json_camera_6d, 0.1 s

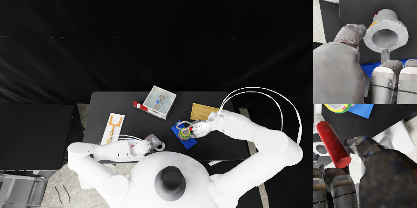R 242 182 1082, -8 20 98, 98 -18 12, 0, tips -33 -96 186, -33 -99 187, -18 -80 94, 2 -80 88, 23 -81 82. L -4 297 1187, 1 45 89, 60 -72 35, 43, tips -43 75 196, -42 126 197, -17 77 97, 3 78 91, 24 78 85. Camera 1295, -1 -45 -90
{"right": {"position": [0.242, 0.182, 1.082], "rotation": [-0.204, -0.961, 0.185, 0.976, -0.184, 0.118], "gripper": 0.000, "thumb": [-0.033, -0.096, 0.186], "index": [-0.033, -0.099, 0.187], "middle": [-0.018, -0.080, 0.094], "ring": [0.002, -0.080, 0.088], "little": [0.023, -0.081, 0.082]}, "left": {"position": [-0.004, 0.297, 1.187], "rotation": [-0.800, -0.534, 0.274, 0.600, -0.719, 0.352], "gripper": 0.043, "thumb": [-0.043, 0.075, 0.196], "index": [-0.042, 0.126, 0.197], "middle": [-0.017, 0.077, 0.097], "ring": [0.003, 0.078, 0.091], "little": [0.024, 0.078, 0.085]}}

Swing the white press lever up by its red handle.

{"right": {"position": [0.236, 0.170, 1.078], "rotation": [-0.202, -0.966, 0.160, 0.976, -0.185, 0.117], "gripper": 0.000, "thumb": [-0.033, -0.096, 0.186], "index": [-0.033, -0.099, 0.187], "middle": [-0.018, -0.080, 0.094], "ring": [0.002, -0.080, 0.088], "little": [0.023, -0.081, 0.082]}, "left": {"position": [-0.004, 0.297, 1.187], "rotation": [-0.800, -0.534, 0.274, 0.600, -0.718, 0.353], "gripper": 0.046, "thumb": [-0.043, 0.075, 0.196], "index": [-0.042, 0.126, 0.197], "middle": [-0.017, 0.077, 0.097], "ring": [0.003, 0.078, 0.091], "little": [0.024, 0.078, 0.085]}}
